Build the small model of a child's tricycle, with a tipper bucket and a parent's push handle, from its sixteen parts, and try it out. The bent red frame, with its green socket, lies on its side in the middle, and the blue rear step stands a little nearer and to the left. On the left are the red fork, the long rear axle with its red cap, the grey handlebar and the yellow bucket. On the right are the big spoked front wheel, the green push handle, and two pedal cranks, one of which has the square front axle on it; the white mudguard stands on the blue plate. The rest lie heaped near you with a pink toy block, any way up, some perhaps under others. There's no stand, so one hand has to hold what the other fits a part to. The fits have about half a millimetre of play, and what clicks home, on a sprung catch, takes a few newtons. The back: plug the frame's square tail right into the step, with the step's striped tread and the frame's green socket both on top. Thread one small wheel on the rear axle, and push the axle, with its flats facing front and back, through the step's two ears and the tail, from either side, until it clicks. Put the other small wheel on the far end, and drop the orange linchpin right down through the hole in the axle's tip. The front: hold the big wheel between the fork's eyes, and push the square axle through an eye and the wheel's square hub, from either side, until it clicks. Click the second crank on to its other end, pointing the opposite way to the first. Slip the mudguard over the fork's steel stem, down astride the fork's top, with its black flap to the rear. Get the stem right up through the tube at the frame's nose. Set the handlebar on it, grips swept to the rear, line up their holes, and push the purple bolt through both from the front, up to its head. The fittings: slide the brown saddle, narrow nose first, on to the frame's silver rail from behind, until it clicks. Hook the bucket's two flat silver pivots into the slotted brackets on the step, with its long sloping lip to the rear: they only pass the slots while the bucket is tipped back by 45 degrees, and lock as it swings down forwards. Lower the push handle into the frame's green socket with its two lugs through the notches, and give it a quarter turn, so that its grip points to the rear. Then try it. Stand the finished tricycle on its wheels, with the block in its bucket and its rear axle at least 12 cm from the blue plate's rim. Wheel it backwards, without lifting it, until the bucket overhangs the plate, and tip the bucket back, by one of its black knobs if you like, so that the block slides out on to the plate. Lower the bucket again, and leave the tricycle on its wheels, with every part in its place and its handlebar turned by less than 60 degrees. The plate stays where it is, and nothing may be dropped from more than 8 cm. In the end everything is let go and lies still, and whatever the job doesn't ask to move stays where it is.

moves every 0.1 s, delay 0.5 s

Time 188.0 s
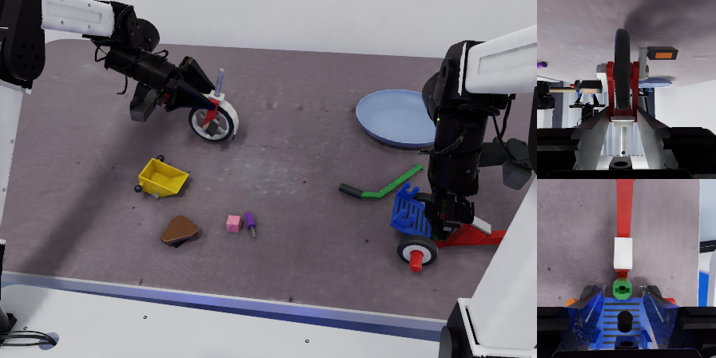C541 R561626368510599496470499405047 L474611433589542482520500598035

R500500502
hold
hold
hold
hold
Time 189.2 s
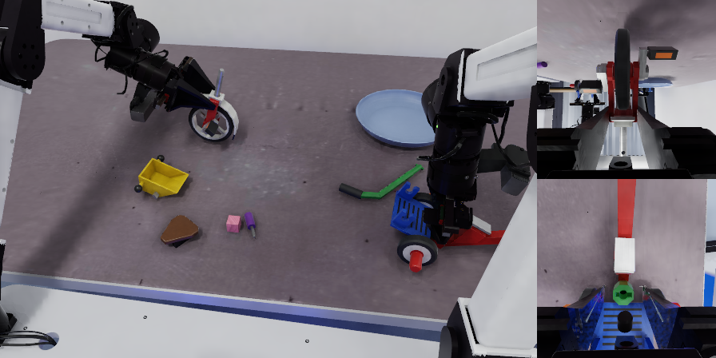C541 R561628368510599496470500405029 L474611433589542482520500598035

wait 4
R500484500
R500468499
R498469501500492501490
R495481502499485503490
R492492504499480504490
R491495507500478505490
R491497509500478505490
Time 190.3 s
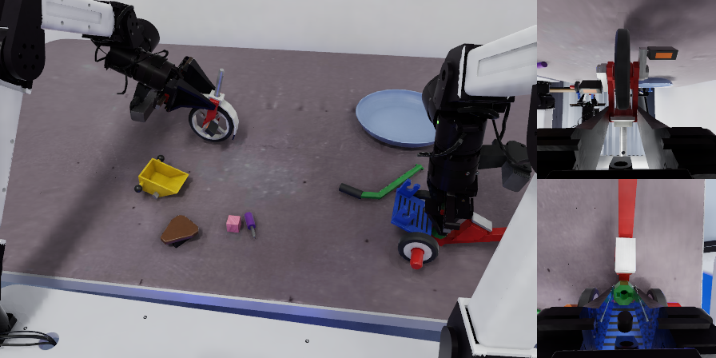C541 R562623369511599497470501405024 L474611433589542482520500598035

R490497510501477505490
R490496510501477505490
R490495512502478504490
R489496512502478504490
R489496512502478504490
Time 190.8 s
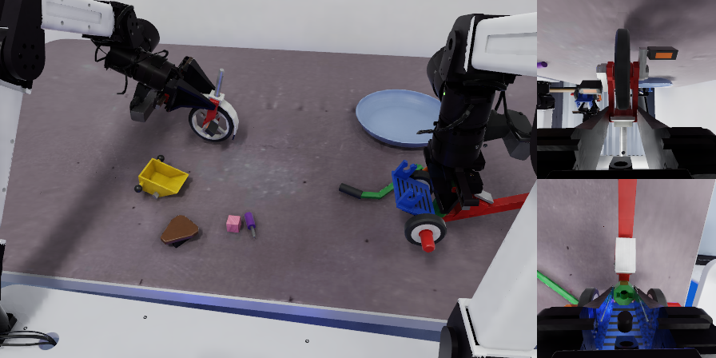C541 R559618372506600500500500400024 L474611433589542482520500598035

R488496513503477505490
R488495513503477505490
R487495514503477504490
R487495514503478504490
R486496513504478504490
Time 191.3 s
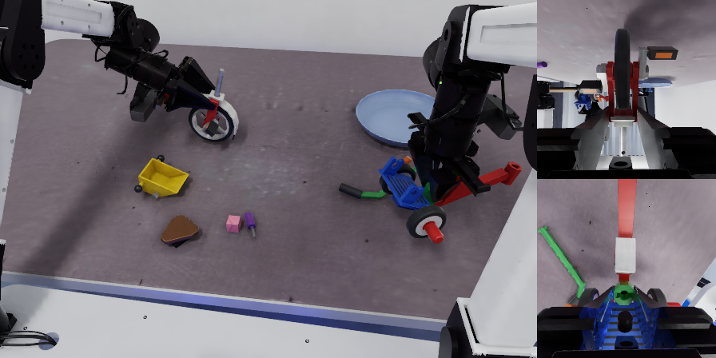C541 R556616377500600502534502406024 L474611433589542482520500598035

R485495513504478504490
R485495515504477504490
R485495515505477504490
R485495514505478504490
R485495515505478504490
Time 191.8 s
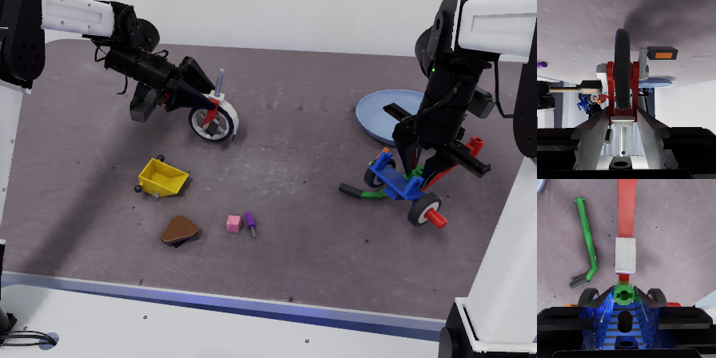C541 R552615382494600504561507421024 L474611433589542482520500598035

R484495516505478505490
R483495515505478505490
R483495515506478504490
R483495515506477504490
R481494515506477505490
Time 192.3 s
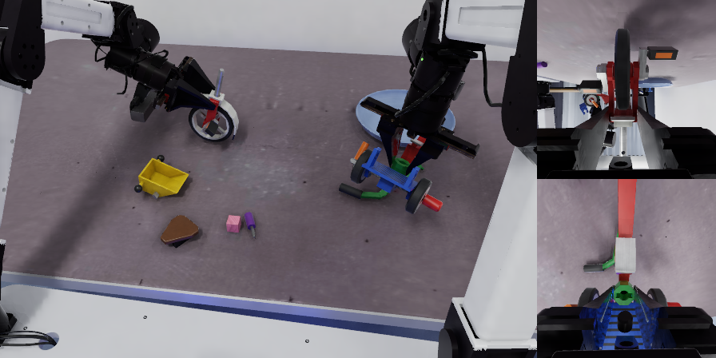C541 R546614388489599507584513447024 L474611433589542482520500598035

R481494515506478505490
R481494515507478504490
R481494515507478504490
R480494515507478505490
R480494515507478505490
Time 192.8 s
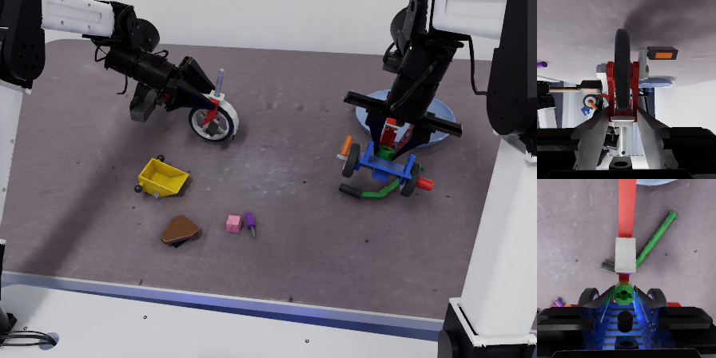C541 R540612395482598509596520482024 L474611433589542482520500598035

R479494514507478505490
R479494514508478505490
R478494514508478505490
R478494515508478505490
R477494515508478505490
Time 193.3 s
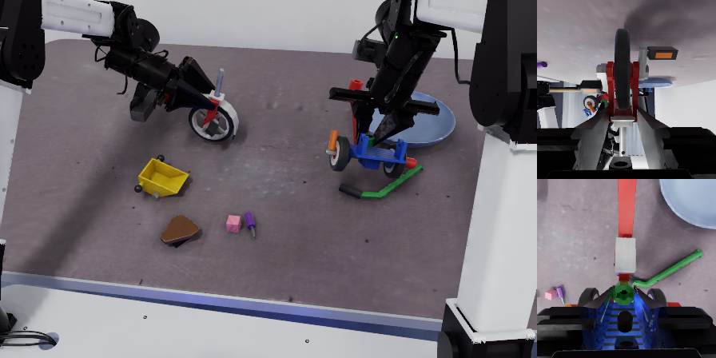C541 R534611402476597510596522516024 L474611433589542482520500598035

R477493515508478506490
R477493514508478506490
R477493514508478506490
R476493513509478505490
R475493513509478506490
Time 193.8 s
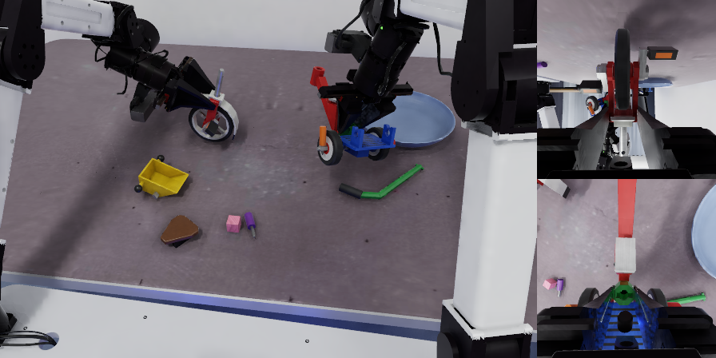C541 R528610408471595511586521546024 L474611433589542482520500598035

R475493514509478506490
R475493514509478506490
R475493514509478506490
R474492513509479506490
R480493507506486505490
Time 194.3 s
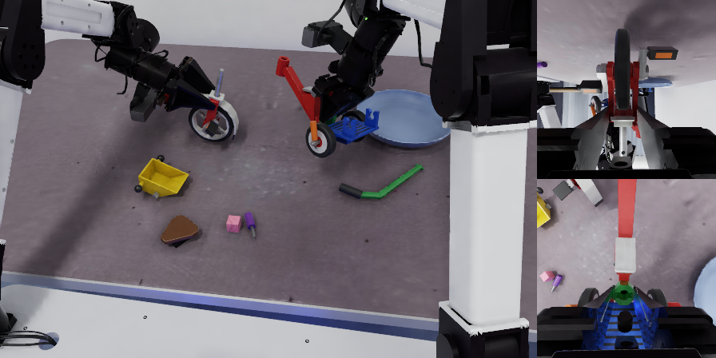C541 R520609415464593512566516573024 L474611433589542482520500598035

R482494506505487505490
R482493508505487506490
R482494508505487506490
R485495504503490505490
R486498502502493505490
